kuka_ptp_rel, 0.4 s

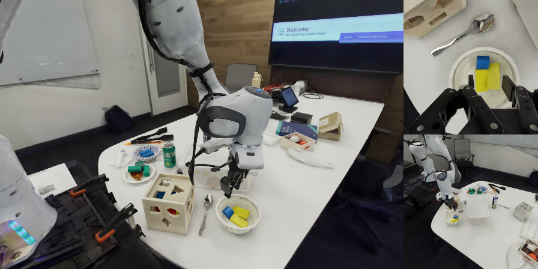R joints -22 39 -5 -118 22 150 42, 500 -241 135, 0 16 -99, 100 2 0, 47. Camera 81 -513 586, 64 63 -44, 69 -72 -2

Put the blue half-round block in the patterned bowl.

PTP_REL {A1 0.01, A2 8.71, A3 1.58, A4 4.34, A5 1.97, A6 4.47, A7 0.04}
GRIP(46.2)
